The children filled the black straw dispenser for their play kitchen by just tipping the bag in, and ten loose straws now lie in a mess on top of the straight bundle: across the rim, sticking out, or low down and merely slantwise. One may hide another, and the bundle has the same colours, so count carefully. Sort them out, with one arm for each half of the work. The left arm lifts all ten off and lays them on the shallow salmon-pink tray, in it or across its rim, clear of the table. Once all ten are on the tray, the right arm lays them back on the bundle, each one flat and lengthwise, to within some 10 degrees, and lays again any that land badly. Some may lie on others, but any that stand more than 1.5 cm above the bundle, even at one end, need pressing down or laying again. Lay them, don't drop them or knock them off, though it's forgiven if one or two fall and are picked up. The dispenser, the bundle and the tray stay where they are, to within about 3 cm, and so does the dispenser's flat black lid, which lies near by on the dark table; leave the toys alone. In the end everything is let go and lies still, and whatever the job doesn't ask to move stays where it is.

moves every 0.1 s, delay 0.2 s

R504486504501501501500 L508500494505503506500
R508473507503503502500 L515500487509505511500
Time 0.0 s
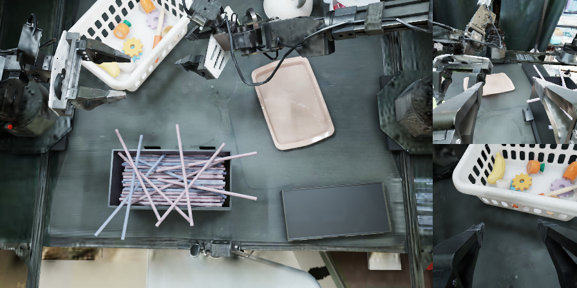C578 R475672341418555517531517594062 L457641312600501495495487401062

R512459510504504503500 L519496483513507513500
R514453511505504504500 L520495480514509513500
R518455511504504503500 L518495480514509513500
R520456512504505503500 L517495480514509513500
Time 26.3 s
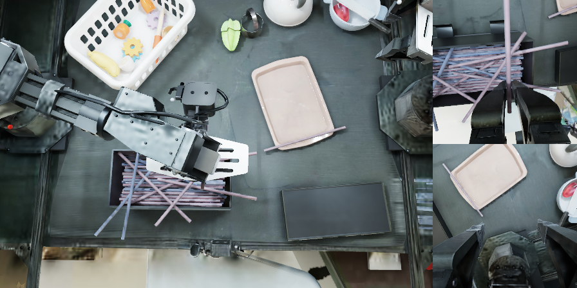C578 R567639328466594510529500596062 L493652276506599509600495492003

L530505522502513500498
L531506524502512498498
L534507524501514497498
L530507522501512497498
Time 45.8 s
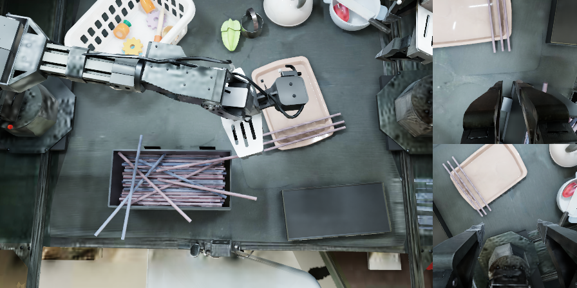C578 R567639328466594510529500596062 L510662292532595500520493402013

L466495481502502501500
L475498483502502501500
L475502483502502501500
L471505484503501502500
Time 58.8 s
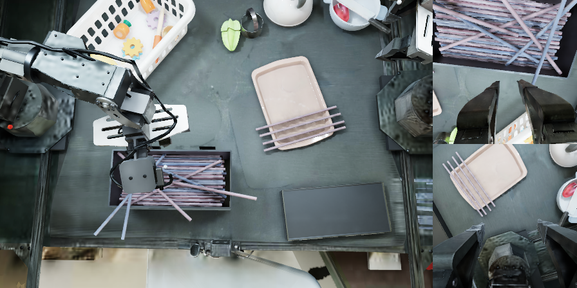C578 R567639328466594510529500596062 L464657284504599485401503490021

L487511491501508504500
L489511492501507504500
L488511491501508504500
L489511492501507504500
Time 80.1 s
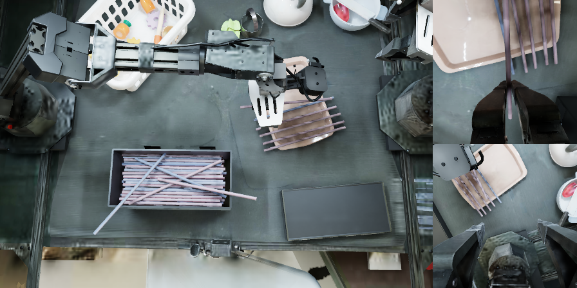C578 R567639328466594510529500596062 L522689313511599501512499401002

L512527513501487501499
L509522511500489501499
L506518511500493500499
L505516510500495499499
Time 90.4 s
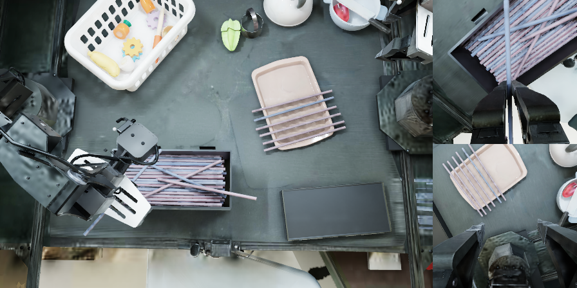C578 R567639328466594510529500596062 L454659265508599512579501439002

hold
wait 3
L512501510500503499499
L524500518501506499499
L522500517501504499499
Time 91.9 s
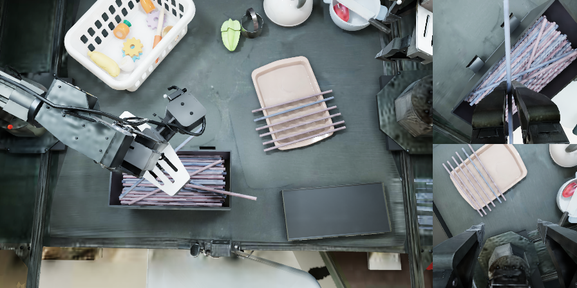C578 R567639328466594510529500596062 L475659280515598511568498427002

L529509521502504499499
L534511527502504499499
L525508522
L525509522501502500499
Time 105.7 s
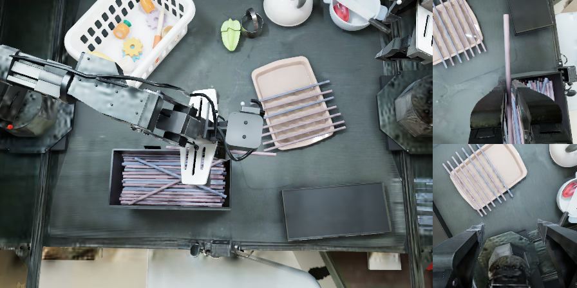C578 R567639328466594510529500596062 L502653281549587491490496401004

L515514528500496503497
L515516527500496504497
L517517527499496504497
L519519532498495504497
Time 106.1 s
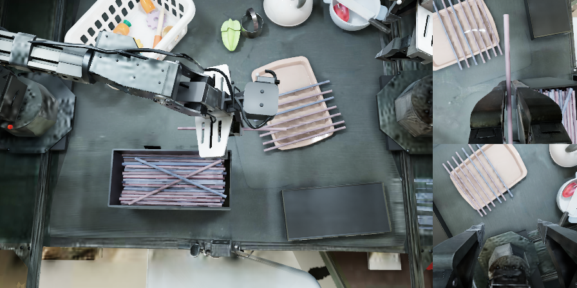C578 R567639328466594510529500596062 L508655292548588493495495400004

L515516528499495503497
L515519526499495503497
L517521525499496503497
L520524530499495504497
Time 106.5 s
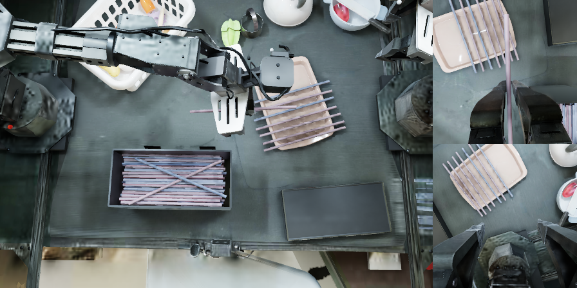C578 R567639328466594510529500596062 L513659303546589495501494400004

L516519525499496503497
L515522524498496503497
L518526523498496503497
L521527527498495504497
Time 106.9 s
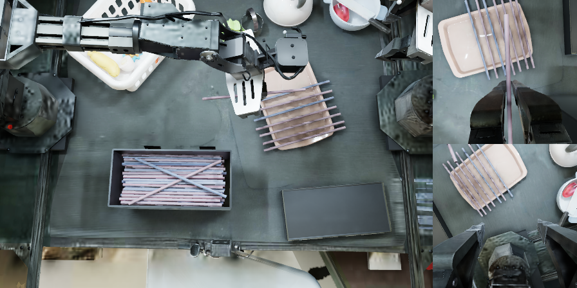C578 R567639328466594510529500596062 L519664313544590496506493400004

L515524522499496503497
L515525520499496503497
L518528518499496503497
L520533521498495503497
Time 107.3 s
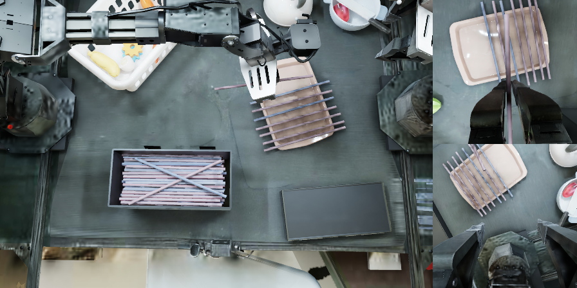C578 R567639328466594510529500596062 L525671321542591498511492401004

L514527518499495503497
L514529516499495503497
L516533513498495503497
L518538514498494503497
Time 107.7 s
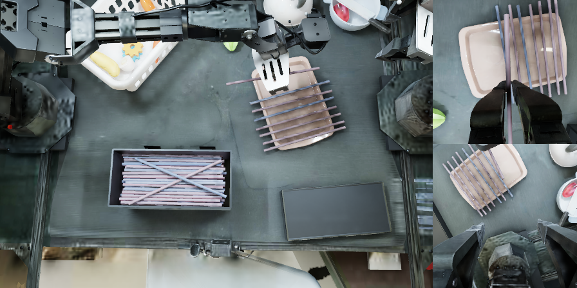C578 R567639328466594510529500596062 L531679328540592499516492402004

L513529512498495502497
L513530509498495502497
L514534507498493503497
L511532504498494503497
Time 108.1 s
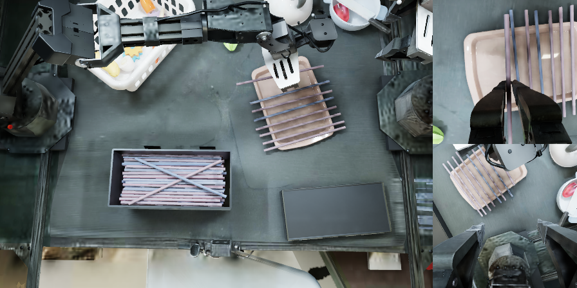C578 R567639328466594510529500596062 L537689333538592500522491403004

L508528503499496503497
L508525503499497501497
L505519501
L503511501
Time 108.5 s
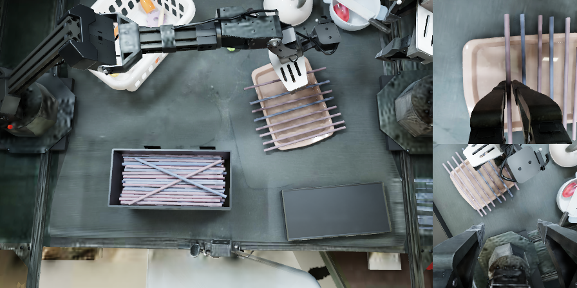C578 R567639328466594510529500596062 L541698334536593500527490404004

L501505501
L500503499
L500502499500499501514
L500502499500499501509
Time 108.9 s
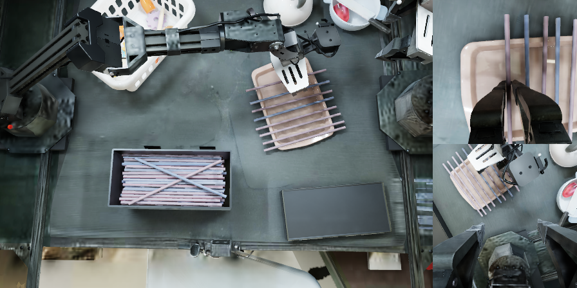C578 R567639328466594510529500596062 L541700334536593500527490404004

L497498500500499501505
L496491499
L491478499
L486464500
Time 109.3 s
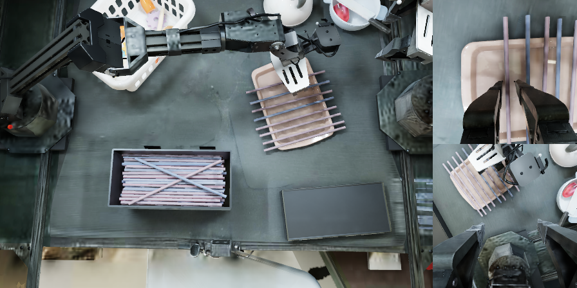C578 R567639328466594510529500596062 L541701334535594500528490405013

L491466499
L495478500
L497489500
L497491500
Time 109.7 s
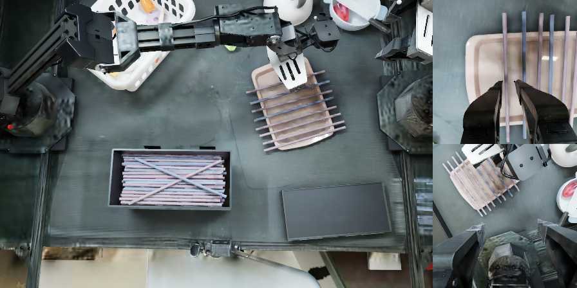C578 R567639328466594510529500596062 L538694334535594500528490405013

L498491500
L498491500
L499491500
L499495500
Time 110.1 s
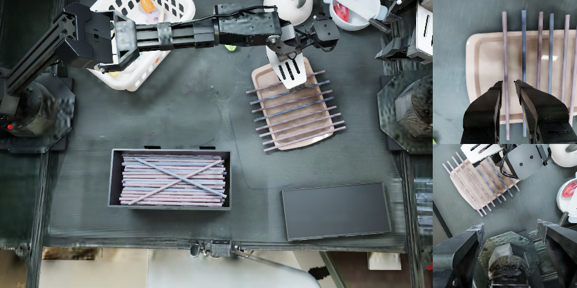C578 R567639328466594510529500596062 L538693334535594500528490405013

L499498500
hold
hold
hold
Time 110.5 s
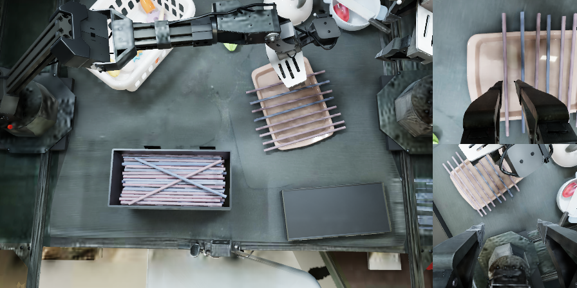C578 R567639328466594510529500596062 L538692334535594500528490405013

L490493492501505501500
L480487483501509502500
L476480475501511501500
L474480469501511501500
L474483467501511501500
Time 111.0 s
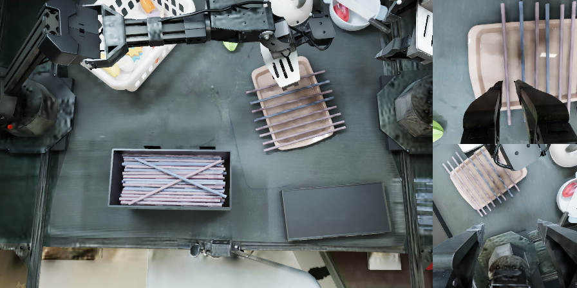C578 R567639328466594510529500596062 L532688332533594499523491403013

L474483467501511501504
L473485468501510502500
L472484470502510502500
L481493478501507502500
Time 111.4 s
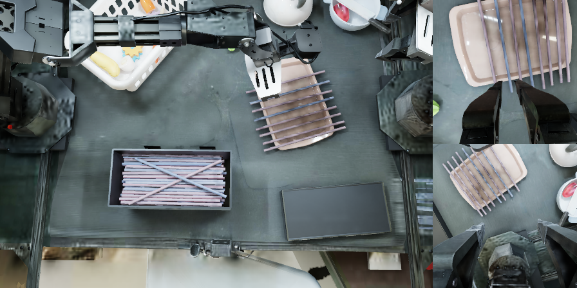C578 R567639328466594510529500596062 L522680322532595497512493401016

L481493477501507502500
L476493476501508503500
L472489472502510503500
L481494478501508502500
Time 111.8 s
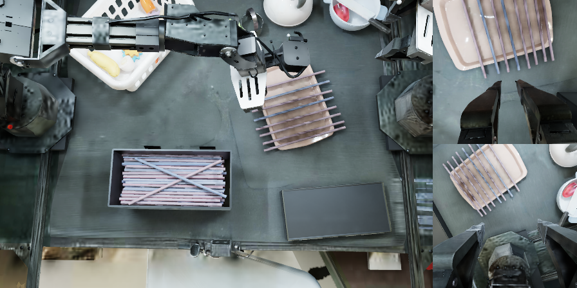C578 R567639328466594510529500596062 L514675316531595496505494400016

L481495477501508502500
L476494476501508503500
L472491472502510503500
L481497476501508503500
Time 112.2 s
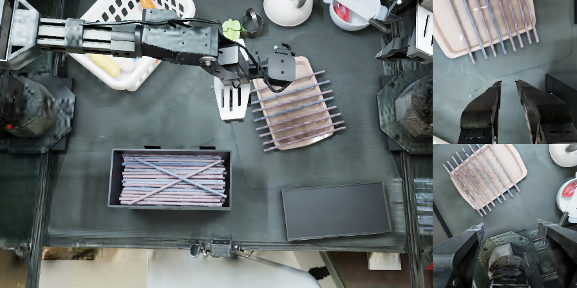C578 R567639328466594510529500596062 L507669309529595495498495400016

L480497477501508503500
L476497476501508503500
L471494472502510503500
L479498477502508503500
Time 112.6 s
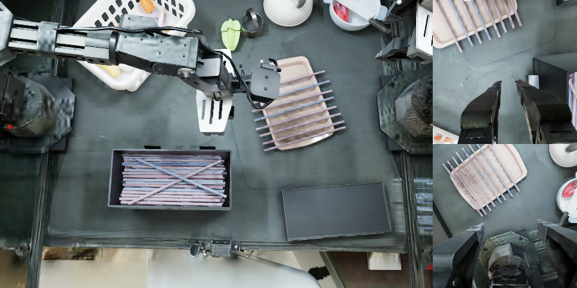C578 R567639328466594510529500596062 L499665302528596493490496401016

L479500477502508503500
L476500476502508504500
L472498472502509504500
L479501476501507503500
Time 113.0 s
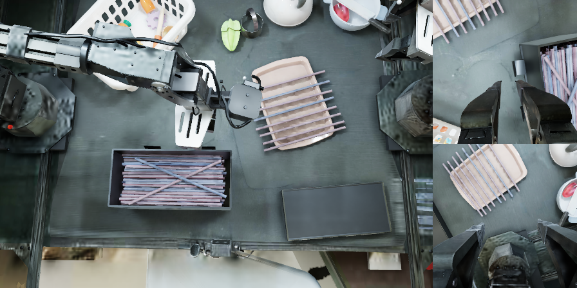C578 R567639328466594510529500596062 L490661295526596493482498402016

L479504477501507503500
L475505475502507504500
L473505472502508504500
L479506476502507504500
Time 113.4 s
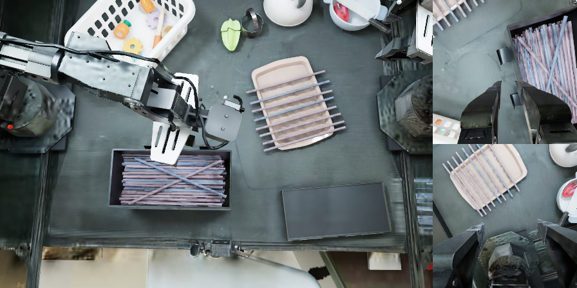C578 R567639328466594510529500596062 L482658287524597492474499403016

L483511481502506504500
L485515485502505504500
L487517486501505503500
L489516485501504503500
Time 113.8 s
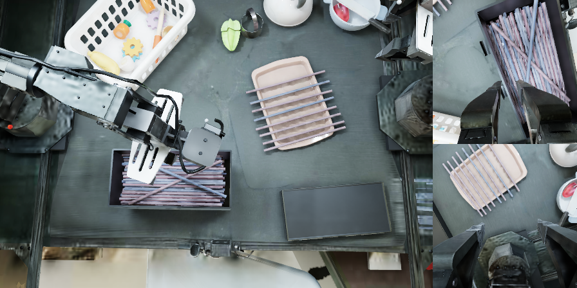C578 R567639328466594510529500596062 L475658281522597492467499406016

L491515487501504503500
L492514489502503503500
L494513490502503503500
L494513490501503503500
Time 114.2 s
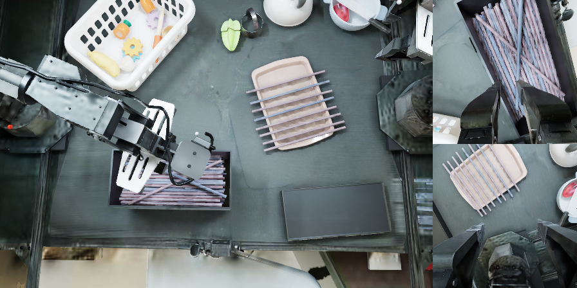C578 R567639328466594510529500596062 L471660277521597491464499407016

L494512490501503502500
L494512491501503502500
L495512492501502503500
L498511494501501503500
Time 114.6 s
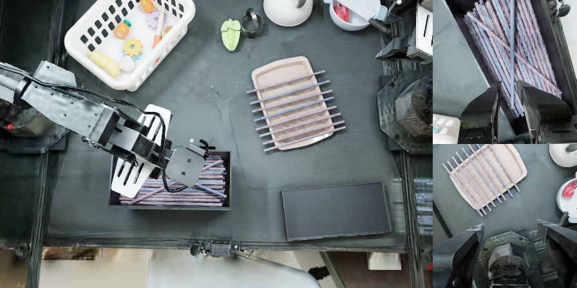C578 R567639328466594510529500596062 L469661276521597491462500408016

L499511496501501503500
L500511496501501503500
L499511496501501503500
L500510496
L499510496501501503500
L499509497
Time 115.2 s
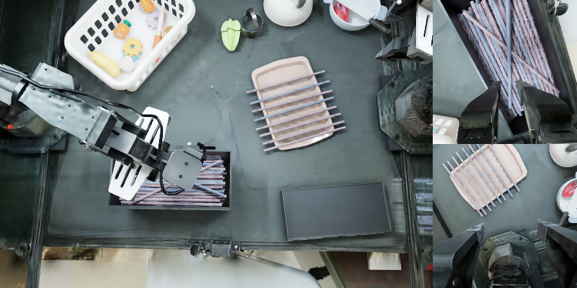C578 R567639328466594510529500596062 L469661275520597491461499408016

L500505498
L500503499
hold
hold
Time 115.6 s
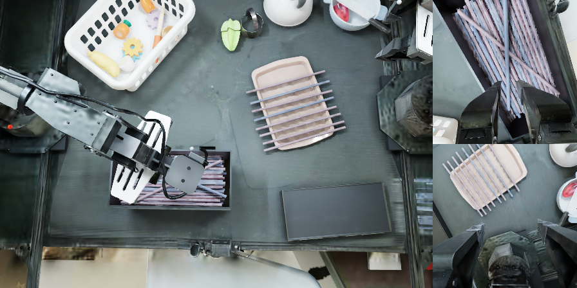C578 R567639328466594510529500596062 L469663274518598491461499408016

hold
L501516500
L501530500
L501525500
L500518500
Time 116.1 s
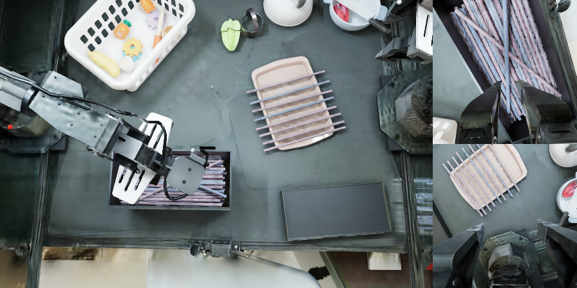C578 R567639328466594510529500596062 L469668274518598492461499408016

L500515500
L500510500
L500504500
hold
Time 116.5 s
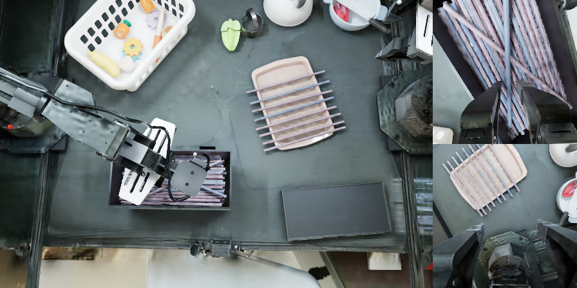C578 R567639328466594510529500596062 L469674274518598492461499408016

L500499500
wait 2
L500499500500500499484
L500498500500500499484
L500492500500500499495
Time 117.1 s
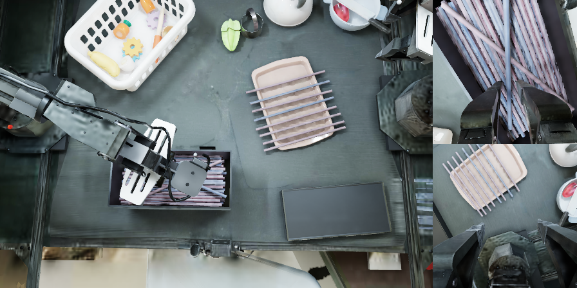C578 R567639328466594510529500596062 L469674274518598492461499408006

L500487500
L500470499
L503454498
L503462498
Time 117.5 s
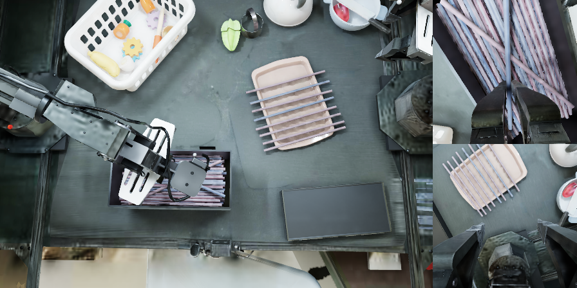C578 R567639328466594510529500596062 L468672274516598493461500408003

L502477499
L503488499
L502490498
L503491499
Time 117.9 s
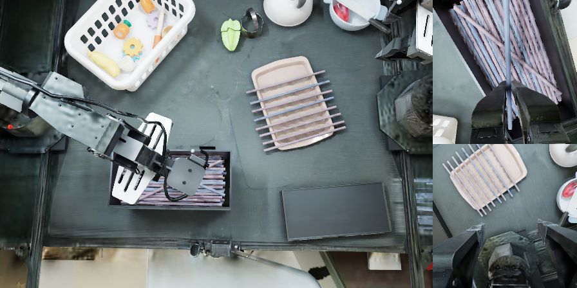C578 R567639328466594510529500596062 L468664274516598493461500408003

L503491499
L502493499
L501496499
L501498500
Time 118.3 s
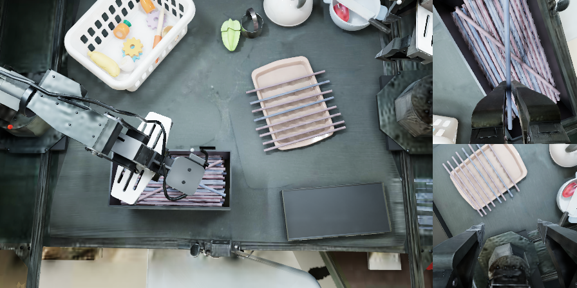C578 R567639328466594510529500596062 L469663274518598492461500408003

hold
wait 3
L508494510500496501498
L517489519501492501498
L525495528501489502498
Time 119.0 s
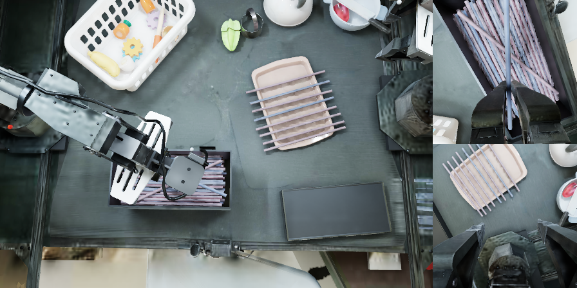C578 R567639328466594510529500596062 L469661274519598491461500408003

L529506534501489502498
L530512535501490503498
L529514535500491502498
L529515533500492502498
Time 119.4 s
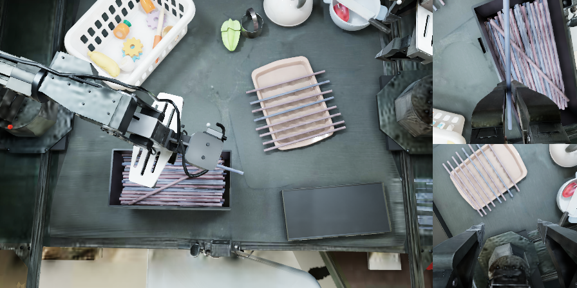C578 R567639328466594510529500596062 L478659284520598494473500404003

L529517533500493502498
L520514523500495502498
L520514523500495502498
L523517525500494502498
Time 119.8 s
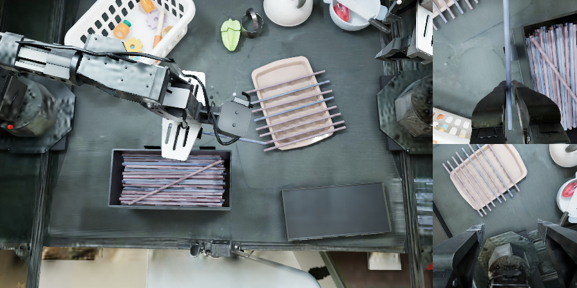C578 R567639328466594510529500596062 L487663294519598496482500402003

L527520531500493502498
L520515525500494501498
L519516524500495501498
L522518525500494502498
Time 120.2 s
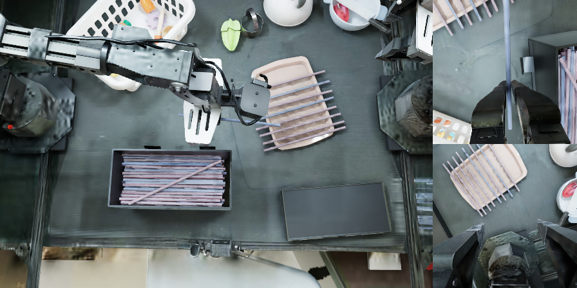C578 R567639328466594510529500596062 L495667302518598497489499401003

L526520530500493502498
L519516525500494501498
L518517524500494501498
L521519526500494501498
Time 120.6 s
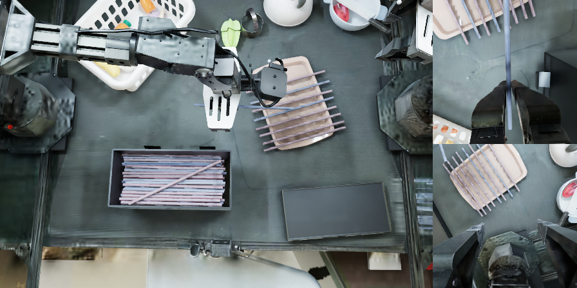C578 R567639328466594510529500596062 L502672309518598499496499400003

L524522531500492502498
L518517525500493502498
L517518525500493501498
L520521525500493501498
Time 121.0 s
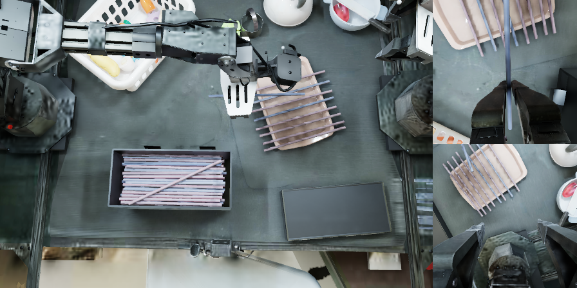C578 R567639328466594510529500596062 L510677317517599500503499400003

L523524530500492501498
L516518524500494501498
L515519524500494501498
L518522524500493501498
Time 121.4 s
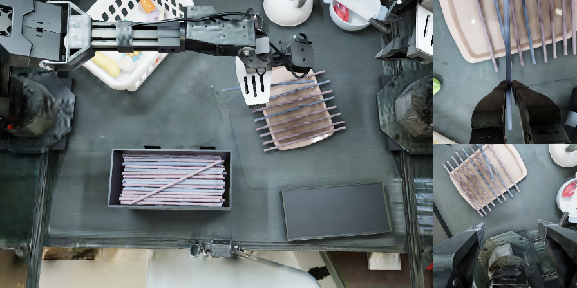C578 R567639328466594510529500596062 L517684324516599501510499401003

L521526527500491502498
L520530529501489502498
L517532527500488501498
L511523519500492501498
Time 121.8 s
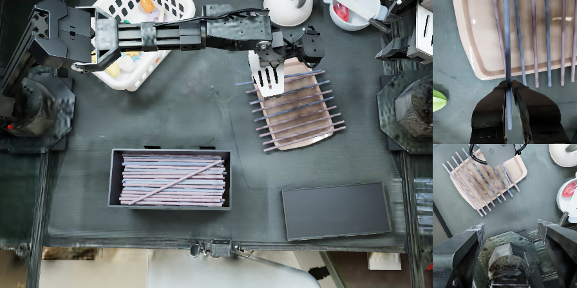C578 R567639328466594510529500596062 L524692331515599503519500402003

L507518514500495500498
L505519510500496501498
L503514508
L501508507
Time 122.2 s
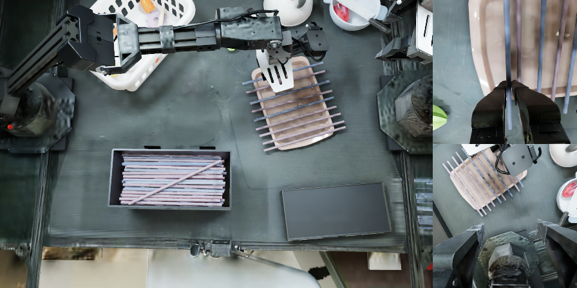C578 R567639328466594510529500596062 L527700335514599504527500404003

L499503507
L499501507
L499500507501499500514
L499500506500499500510
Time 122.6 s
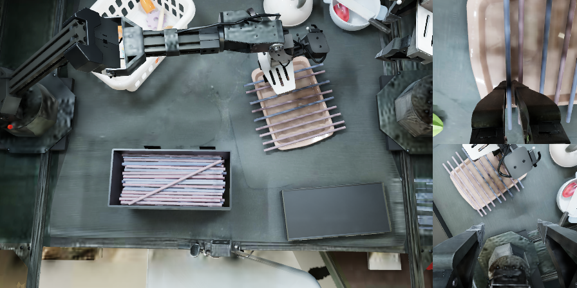C578 R567639328466594510529500596062 L528701335513599504527500404003

L498494504500499500507
L498488502
L496475500
L497462499
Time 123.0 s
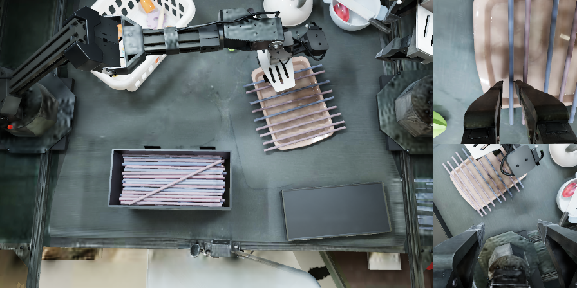C578 R567639328466594510529500596062 L527701336512599504528500404012

L499465499
L501474499500501497500
L502482499500501497500
L502484499500500497500
